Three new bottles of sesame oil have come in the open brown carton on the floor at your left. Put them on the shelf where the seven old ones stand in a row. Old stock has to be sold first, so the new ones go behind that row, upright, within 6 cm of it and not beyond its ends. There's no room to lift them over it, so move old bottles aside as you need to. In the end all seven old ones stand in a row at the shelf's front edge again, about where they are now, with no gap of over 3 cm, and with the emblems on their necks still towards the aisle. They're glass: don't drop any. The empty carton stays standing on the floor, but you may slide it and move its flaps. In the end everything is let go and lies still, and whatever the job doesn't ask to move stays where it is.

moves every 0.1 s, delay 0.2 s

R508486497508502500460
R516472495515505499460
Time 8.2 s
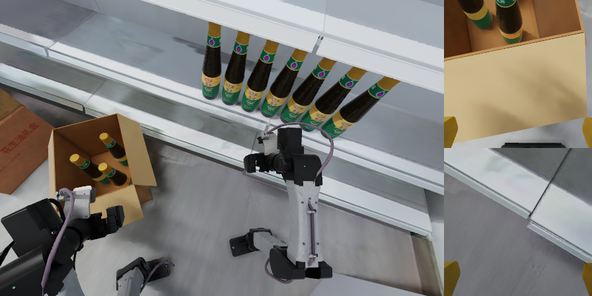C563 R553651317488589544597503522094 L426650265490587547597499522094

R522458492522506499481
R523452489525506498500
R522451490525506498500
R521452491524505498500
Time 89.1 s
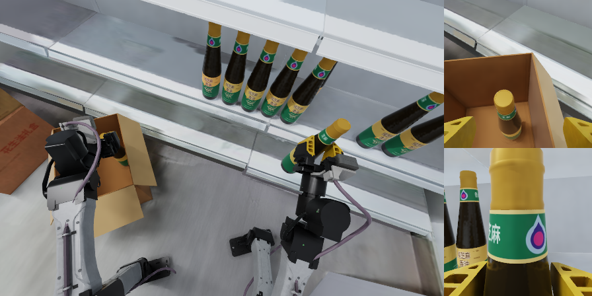C563 R578590306524467591597503476045 L409642327473549583595499532065

R505443474512500490490 L489546504488497497500
R492449476511497489490 L489546503487497497500
R489451480510496488490 L489546503487497497500
R489452483509496488490 L489546503487497497500
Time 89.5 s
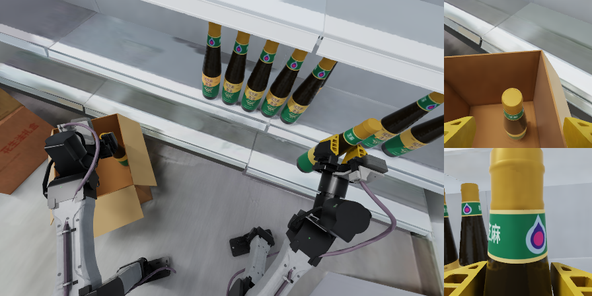C563 R590584304532465588595506468045 L409643327472549582595499532065

R492449482509498487490 L489546503487497497500
R487450482509498487490 L489546503487497497500
R482453484509497486490 L489546503487497497500
R478455486508496486490 L489546503487497497500
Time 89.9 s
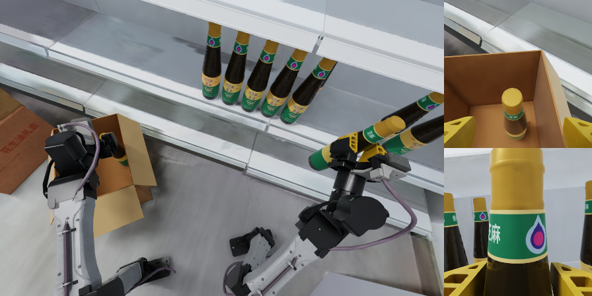C563 R598581305535464587594508466045 L409643327472549582595499532065

R477457487508496486490 L491541502488497497500
R476458488508496486490 L495526500492498498500
R475458488508496486490 L498509500497499499500
R475458487507497486490 L499503499
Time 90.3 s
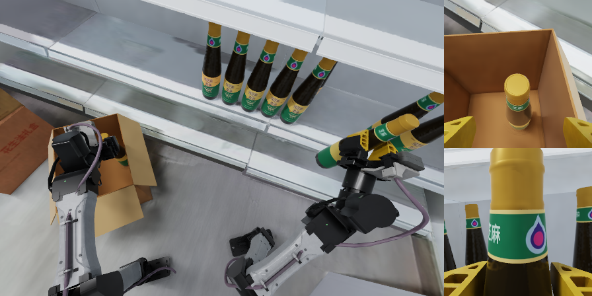C563 R602580305534462586594508466045 L406654328472558576594500535065

R475457486507497486490 L499503499
R474457486507498485490 L499503499
R471458485507497485490 L499503500
R469460485507497486490 L499503500
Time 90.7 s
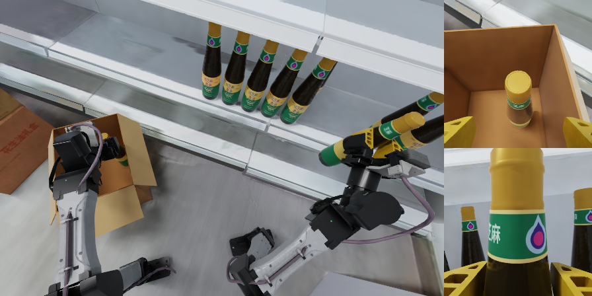C563 R604579306534461586594509466045 L406654328472558576594500535065

R468460485507497486490 L500503500
R467460485507497486490 L500503500
R467460485507498486490 L500503500
R467460485507498486490 L500503500
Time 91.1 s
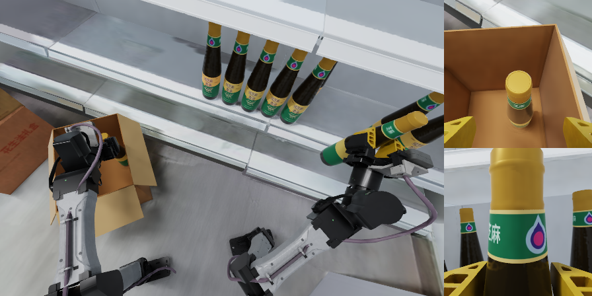C563 R605578306534461586594509467045 L406654328472558576594500535065

R467460485507498485490 L500503500
R468460484507498485490 L500502500
R468460484507498486490 L500502500
R467461485506498486490
R468461485506498486490
R468461485506498486490
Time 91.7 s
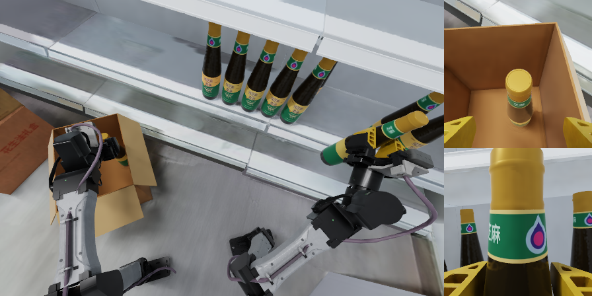C563 R605578306534461585594509467045 L406654327472559576594500535065

R468462485506498486490
R468462486506498486490
R468463486506498486490
R468463486506498486490
R468463485506498486490
R468462485506498486490
R463459485507497484490
R459455484508496481490
R455451483509496479490
R452450483509495478490
R454455484508496480490
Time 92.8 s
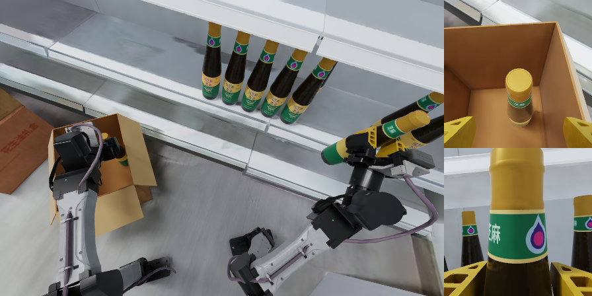C563 R603576306532458585594506467045 L406654327472559575594500535065

R459458484507497482490
R462461484506497484490
R464461483506498484490
R464462483506498485490
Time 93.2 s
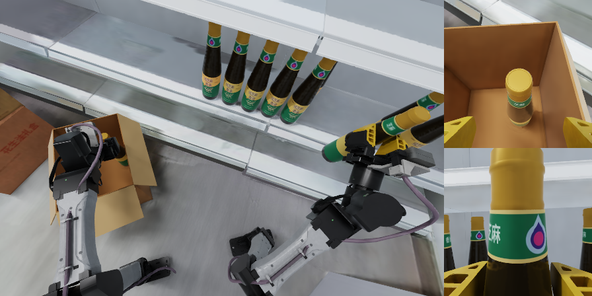C563 R601574306529456585595503470045 L406654327472559575594500535065

R466464484506498485490
R466465484506498485490
R466465484506498485490
R470467494506499485490 L496511510
R474470504506499485490 L491521520
R478471507506500485490 L490527523
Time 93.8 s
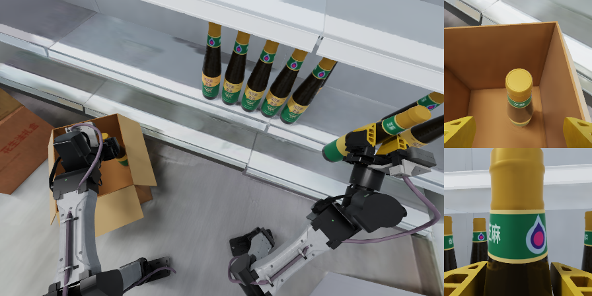C563 R600573306527455585596502471045 L406655328471559576594500535065

R486473508505503486490 L490532523
R489473507505504487490 L489529525
R488471505506504487490 L489524524
R488466509506503486490 L493516514
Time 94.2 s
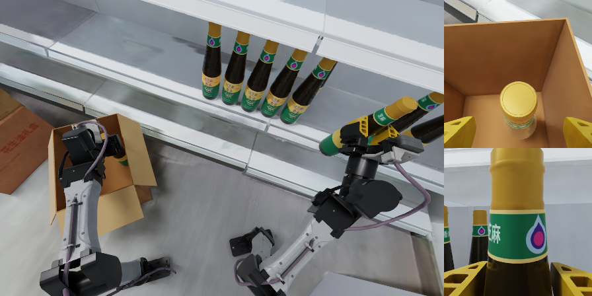C563 R602578316526459587596501472045 L402664337472559575594500535065

R488460514507502486490 L496502506
R485456509507501486490 L498491503503500502500
R485454511507501487490 L498490502503500502500
R485450514508501487490 L498491502503500501500
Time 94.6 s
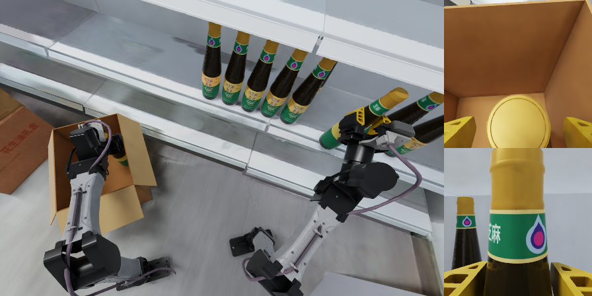C563 R607580326528462588595500470045 L401671340472562574594500535065

R485449517508500487490 L499491502
R486450517507500488490 L499491502503500501500
R486449517507500488490 L499491502
R482447509509500487490 L499491502
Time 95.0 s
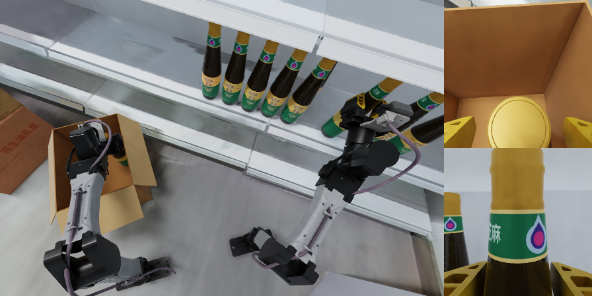C563 R612579339529465589595500469045 L401670340472561574593500535065

R481447510509499487490 L499492501
R482448512509499487490 L499492501
R480447507509499487490 L499493500
R480454507508499488490 L499493500
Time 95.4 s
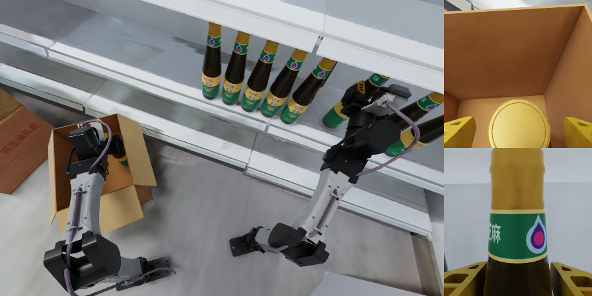C563 R616578350530467589595499468045 L401670340472561574593500535065

R480456506509498488490 L499493500
R480462502509498490490 L499493500
R481470498507498492490 L499493500
R481476496506497494490 L499493500
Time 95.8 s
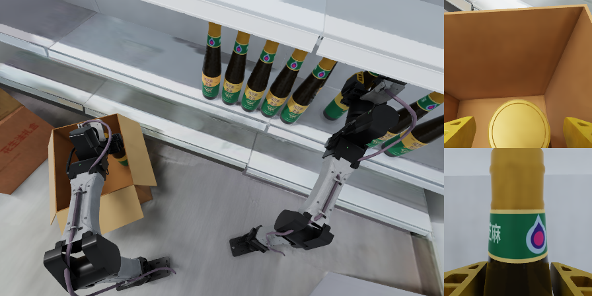C563 R619580359531469590594500467045 L401670340472561574593500535065

R483481499505497495490 L499494500
R485486502504497496490 L500494500
R484487502503496496490 L500495500
R485490504502496497490 L501495500
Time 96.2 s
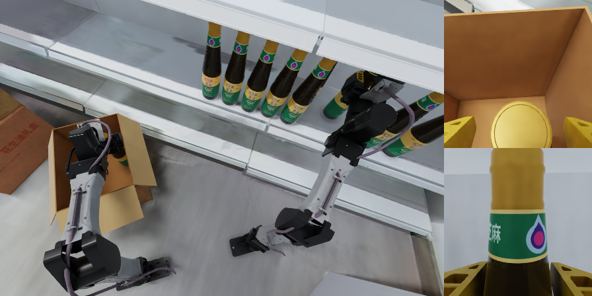C563 R620580359532468589594500466045 L400670340471560575593500536065

R486493505502496497490 L501495500
R487495507501496498490 L501495500
R487498508501496498490 L501495500
R488500509500495499490 L501495500
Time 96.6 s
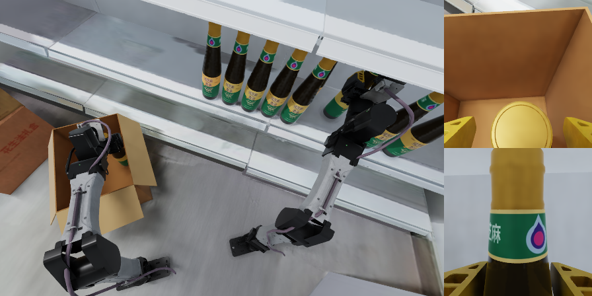C563 R620580359533468589594501466045 L400670340471560575593500536065

R489503511499495499490 L501495500
R490505512499495500490 L501495500
R489505512499495500490 L500495500
R489505512499495500490 L500495500
